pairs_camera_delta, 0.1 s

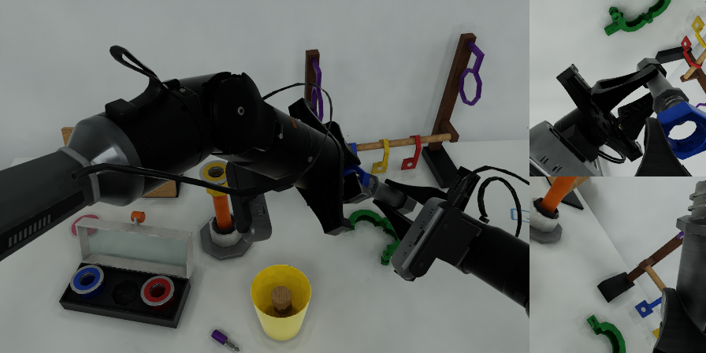R 159 25 567, -57 -45 69, 48 -86 -16, 22. L 97 3 495, 64 22 74, -21 -87 44, 34. Camera 579, -4 -70 -71

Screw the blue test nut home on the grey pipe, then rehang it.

R: position x=+0 y=+0 z=+0 rotation rx=-0.1 ry=+0.0 rz=+0.0 grip=-22 | L: position x=+3 y=+0 z=+6 rotation rx=+0.0 ry=-0.1 rz=-0.4 grip=-34
